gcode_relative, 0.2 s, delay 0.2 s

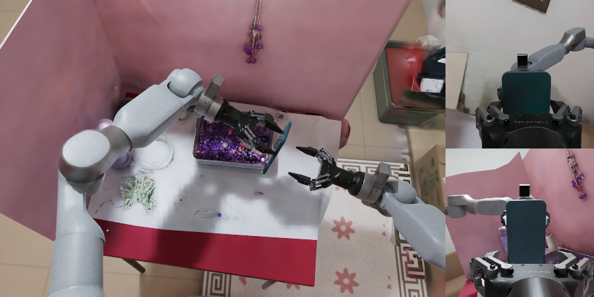R 495 -177 183, 29 96 3, 91 -27 -33, 102. L 522 -134 224, -35 -91 -22, -90 27 33, 85. Camera 60 2 1151, 42 1 -91, 8 -100 2

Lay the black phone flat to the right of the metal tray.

T2 G91 G1 X-0.6 Y-0.4 Z-0.6 A0.0 B0.0 C0.0 S70.3
